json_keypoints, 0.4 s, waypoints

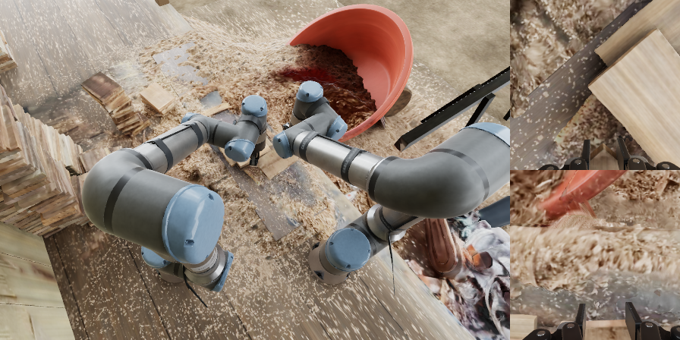R 421 -152 73, -1 3 -100, -79 -62 -1, 41. L 358 -1 74, -1 -4 -100, 99 -12 0, 29. Camera -181 16 984, 48 -2 -88, 1 -100 2
{"right": {"points": [423.1, -155.0, 192.6, 445.6, -133.0, 72.8, 397.4, -170.7, 72.5]}, "left": {"points": [359.4, 3.4, 194.0, 382.5, -3.9, 73.9, 334.1, 2.0, 74.1]}}

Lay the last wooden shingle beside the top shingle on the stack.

{"right": {"points": [447.6, -129.0, 192.6, 469.2, -106.8, 72.7, 420.7, -143.9, 72.7]}, "left": {"points": [386.3, 27.9, 195.4, 395.6, 20.9, 75.5, 375.8, 23.6, 75.5]}}
